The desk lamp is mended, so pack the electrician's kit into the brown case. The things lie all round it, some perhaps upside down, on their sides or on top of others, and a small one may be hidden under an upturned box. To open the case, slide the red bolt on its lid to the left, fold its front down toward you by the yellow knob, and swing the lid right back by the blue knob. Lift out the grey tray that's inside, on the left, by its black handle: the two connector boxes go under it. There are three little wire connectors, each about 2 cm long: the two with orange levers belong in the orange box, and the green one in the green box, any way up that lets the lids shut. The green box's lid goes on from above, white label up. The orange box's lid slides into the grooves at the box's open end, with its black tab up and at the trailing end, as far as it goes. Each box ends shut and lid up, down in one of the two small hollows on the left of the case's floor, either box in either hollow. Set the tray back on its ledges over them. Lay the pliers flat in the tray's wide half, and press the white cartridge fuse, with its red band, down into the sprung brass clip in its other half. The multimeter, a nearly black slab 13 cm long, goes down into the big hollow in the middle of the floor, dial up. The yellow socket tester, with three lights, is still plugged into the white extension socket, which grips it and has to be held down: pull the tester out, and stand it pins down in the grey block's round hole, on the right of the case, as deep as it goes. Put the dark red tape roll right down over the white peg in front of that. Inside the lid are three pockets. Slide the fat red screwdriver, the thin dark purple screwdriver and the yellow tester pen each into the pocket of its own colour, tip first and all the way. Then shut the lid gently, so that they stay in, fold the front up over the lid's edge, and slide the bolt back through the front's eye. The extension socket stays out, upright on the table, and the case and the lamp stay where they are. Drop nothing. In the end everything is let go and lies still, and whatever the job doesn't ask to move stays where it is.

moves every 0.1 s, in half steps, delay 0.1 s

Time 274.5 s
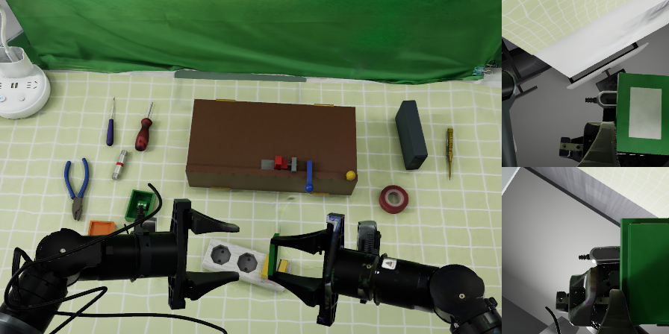C565 R508682301409531528493554416042 L496684303593534514507447584062

hold
L520506501
L538512502
L538512504
L533510514502494498500
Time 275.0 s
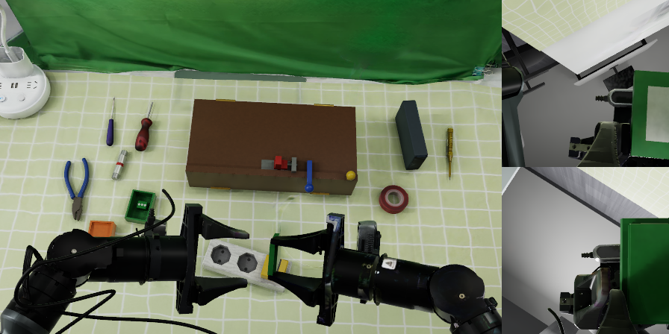C565 R508682301409531528493554416042 L500685301593535510510448585062

L529508512502494498500
L525508513502494498500
L519508511
L515508511
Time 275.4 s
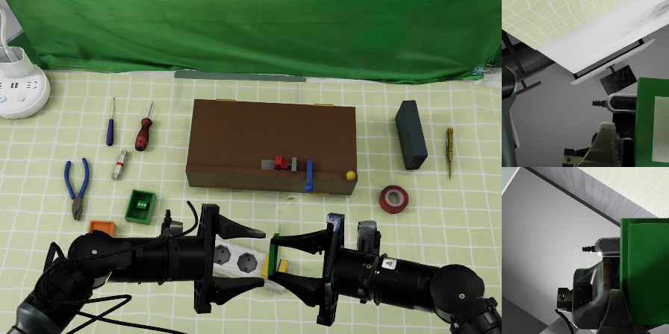C565 R508682301409531528493554416042 L505686301594534511508448585062

L515508511
L515508511
L515508511
L513506511
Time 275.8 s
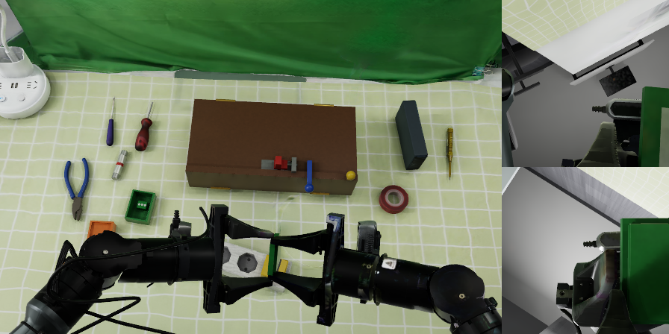C565 R508682301409531528493554416042 L508688302593534511508449586062

L507502510
L503500510
L498498508504496500494
L498498508504496500494
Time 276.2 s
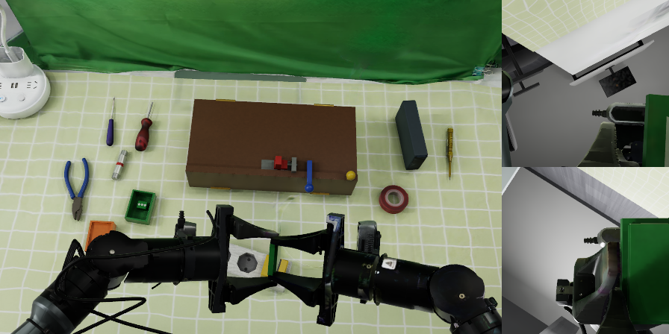C565 R508682301409531528493554416042 L510689302593534511508449586061

L498498508504498500488
L498498508504498500488
L498498506502498500488
L498500504502498502488
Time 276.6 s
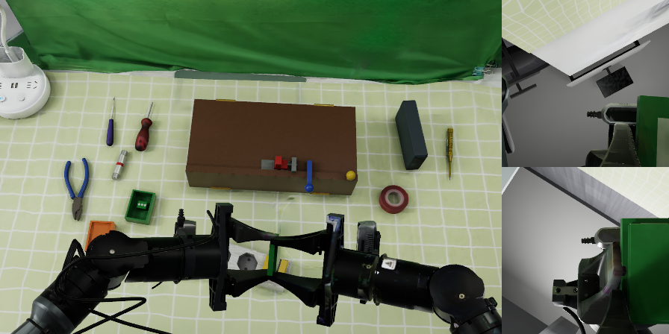C565 R507682301409531527493554416042 L510688303593533513507448585046

L498502502500498502488
L498502500500500502489
L498502498500500502494
L498502498500500502494
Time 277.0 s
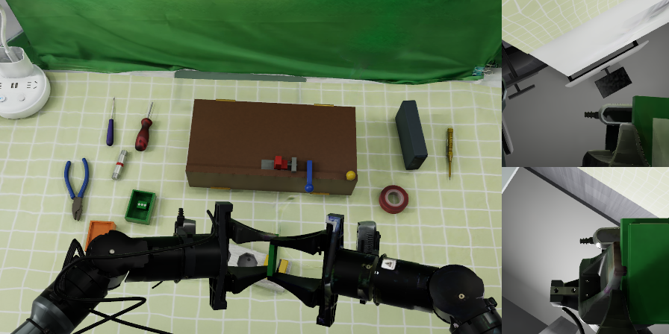C565 R507682300409531527493554416042 L510688303593533514506447585042

L498502500500500502494
L500502500500500500504
hold
hold
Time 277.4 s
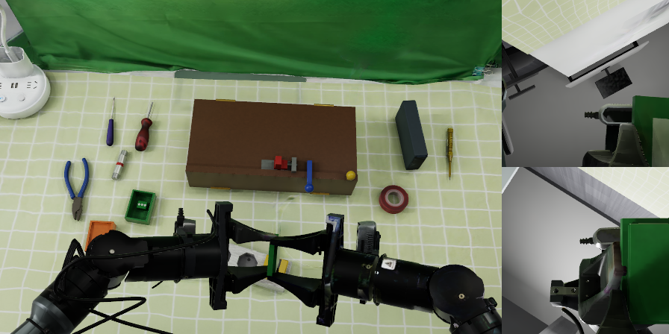C565 R507682300409531527493553416042 L510688303593533514506447585042

R500502500500500500514
R500500500500500500514
R500500500500500500508
hold
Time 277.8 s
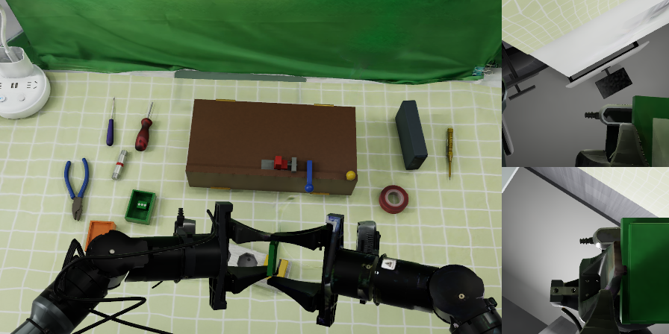C565 R507682300409531527493554416055 L510688303593533514507447585042

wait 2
R514496497
R526494493
R532492490
R525498487
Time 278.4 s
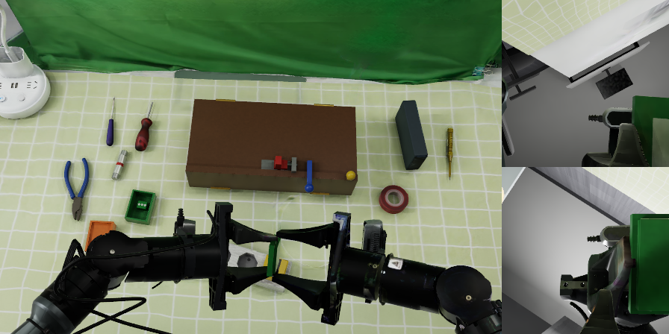C565 R510680301409530529491555417055 L509688303593534513507447585042

R521504487
R519506489
R517506489
R517506489
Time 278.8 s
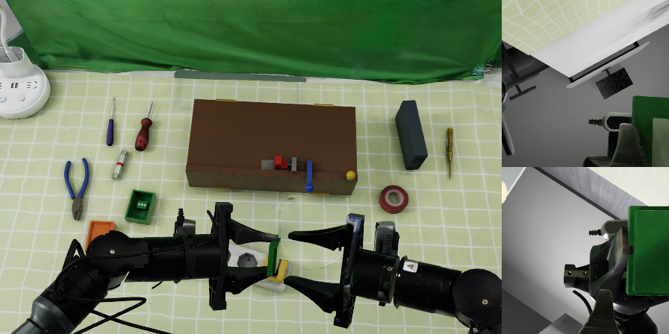C565 R513679300409530529491555417055 L510688303593534513507447585042

R517506489
R519504489
R514506491
R508508492
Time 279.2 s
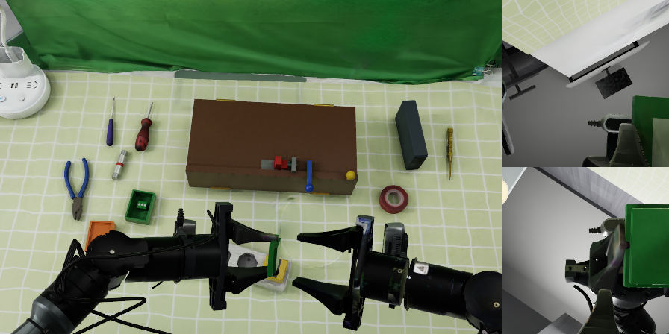C565 R516678299409530529491555417055 L510688303593533514507447585042

R504510494
R502510496
R502510496
R502510496
R502508496
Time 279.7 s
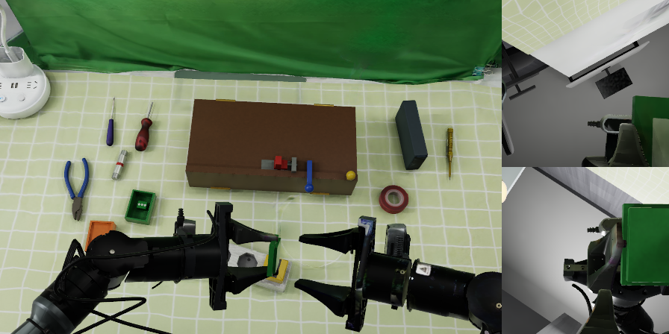C565 R516678298409530529492555417055 L510688303593533514507447585042

R502506498
hold
hold
hold
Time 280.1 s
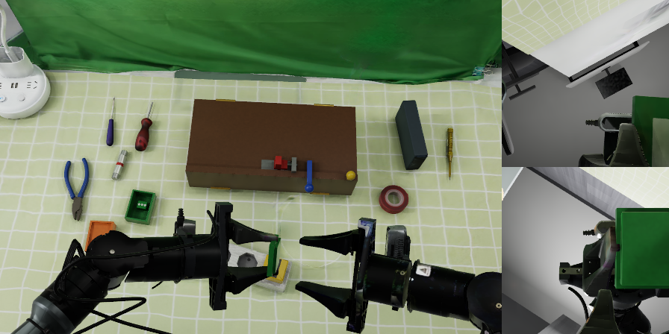C565 R517679298409531528492554416055 L510688303593533514507447585042

hold
R512508503512502491500 L484514509507506512500
R526514505521504483500 L469530520513512521500
R540522506531506476500 L458542528522518531500
R547524509536508472500 L452546531526522535500
R549526511538508470500 L448548531526524537500
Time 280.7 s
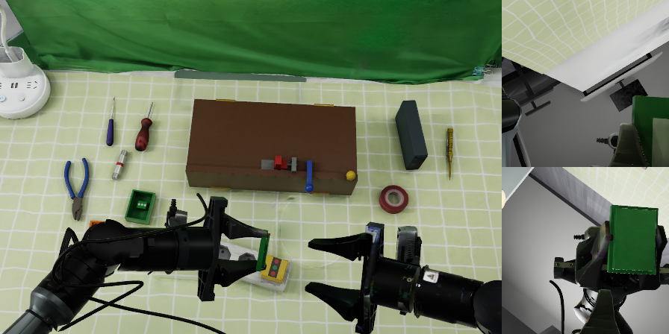C565 R522682298413537534497564423055 L504694307589544511519443580042

R551526513538508468500 L446548531526526537500
R553526515538508466500 L446548533526526537500
R555526515538508464500 L446548533526526539500
R555526515536506462500 L444548535526524539500
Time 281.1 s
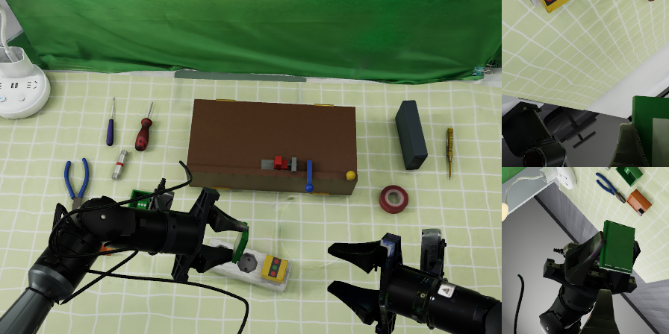C565 R529686299420543543506576435055 L496702312581558507538439569042

R555526515536506462500 L442548535526524539500
R557526515534506460500 L442548537526524539500
R557526517532504460500 L442548537526524539500
R559526517530504458500 L440548537526524539500
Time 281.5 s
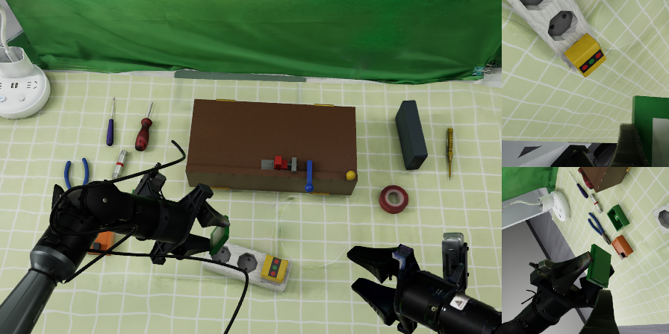C565 R538691300431550552522583449055 L488710318569572506558440555042

R559526515530502456500 L440548539526524539500
R559526515528502454500 L440548539528522538500
R559526515528500454500 L440546541528522538500
R561526517525500453500 L438546545528522536500
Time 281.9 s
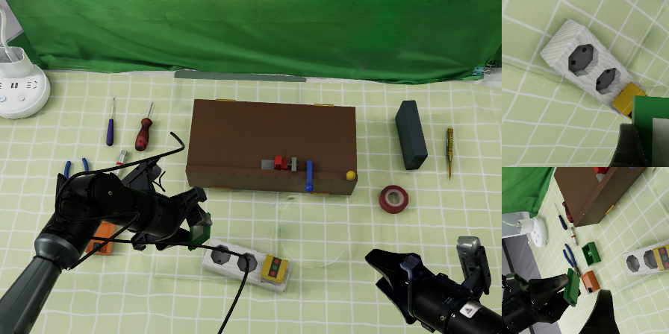C565 R547696301443557560541582460055 L479718322554584507576448538042

R563524517523498453500 L437546550528522538500
R565524514519498451500 L437546550528520538500
R565524514517496451500 L437548548528520538500
R565526514515496449500 L437550548528520538500
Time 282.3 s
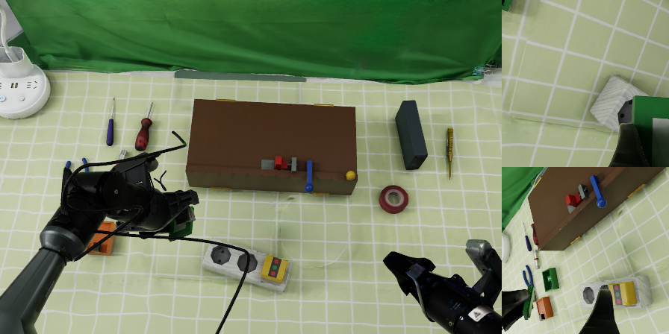C565 R556701302457563565561573469055 L470726329538591513589460521042

R565526514513494449500 L436550546528522538500
R565526514509492449500 L436548546528522538500
R567524514507490450500 L436548546528522538500
R565524514505488450500 L437548548528520538500
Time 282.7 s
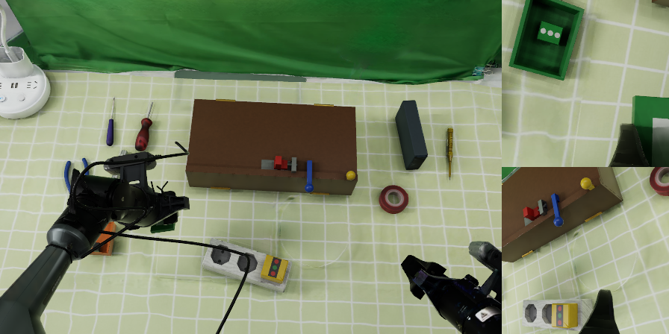C565 R566706303472569566580555475055 L461734335523595523597476505042

R567528514501488450500 L437546548528522540500
R567530516497486450500 L439544547528522538500
R563528517495486454500 L444540545526520537500
R547518513498490466500 L458526536519514525500
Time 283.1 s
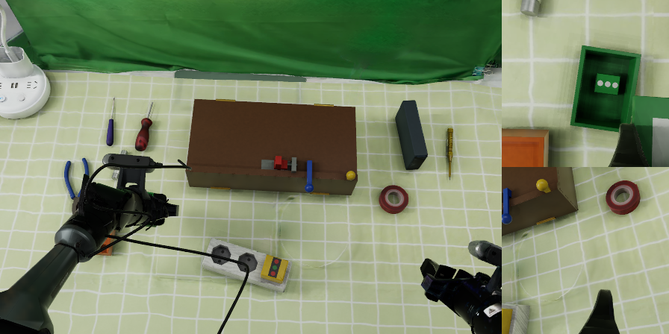C565 R576711304486576564593533482055 L452743341506594534599497490042

R543516514496490470500 L469522528515508517500
R541514514496490472500 L479522521511506511500
R539514512497490474500 L483524517511504509500
R533508512499492478500 L485520515508504508500
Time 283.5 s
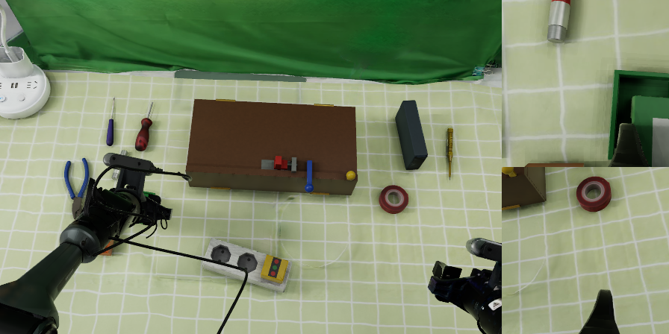C565 R582715304495580560598516487055 L447748345499592540598508484042

R529506512499492480500 L489510513506502506500
R527506513499492482500 L493502510
R525506513499492484500 L496498508
R525504513499494484500 L496496506
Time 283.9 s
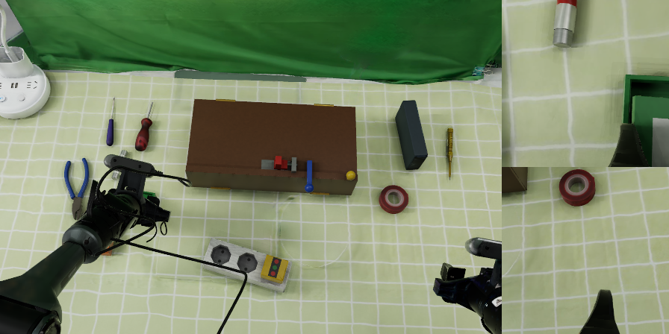C565 R586717305499582558599508491055 L446749345497591541598511483042

R523502513499494486500 L498498506
R521502513499496488500 L498498506
R515498513501496490500 L498498504
R513494513504498492500
